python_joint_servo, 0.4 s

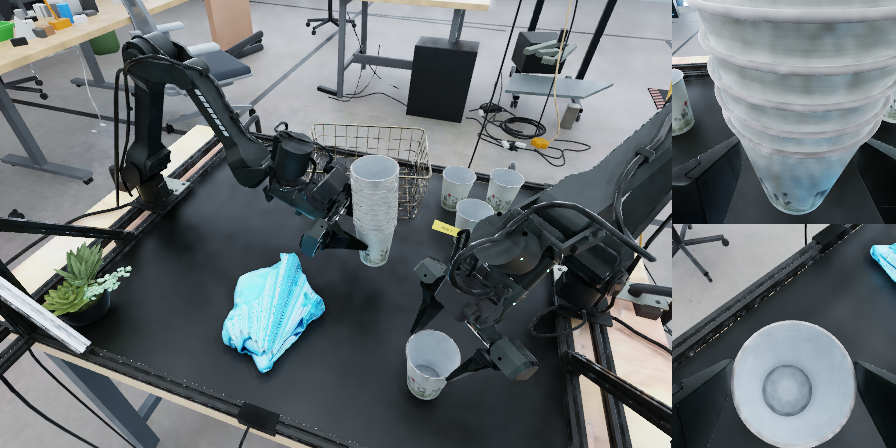R joints 47 73 38 -13 0 0, -243 -225 110, -48 46 -75, 70 72 0, 74. L joints -6 115 57 41 0 0, -58 -78 122, -11 -95 -30, -99 11 0, 65. Camera -550 -184 593, 70 24 -67, 32 -95 0
right.servo_j([0.813, 1.279, 0.666, -0.234, -0.003, 0.002])
right.gripper.move(0.074)
left.servo_j([-0.099, 1.999, 0.987, 0.713, 0.003, 0.004])
left.gripper.move(0.065)

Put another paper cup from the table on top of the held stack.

right.servo_j([0.745, 1.131, 0.984, -0.690, 0.051, 0.054])
right.gripper.move(0.072)
left.gripper.move(0.061)
